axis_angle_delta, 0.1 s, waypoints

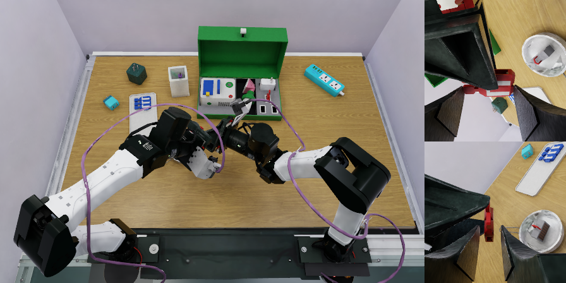R 292 87 168, 49 87 2, 63 -34 -69, 26. L 291 107 175, 51 -49 -71, -51 49 -71, 61. Camera -172 50 947, 49 0 -87, 0 -100 0

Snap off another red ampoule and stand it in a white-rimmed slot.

right position: 0.0 0.0 0.1; rotation: 0.76 0.05 0.64 0.4
left position: 0.1 0.1 0.0; rotation: -0.91 0.39 -0.15 0.3; gripper: 2.0
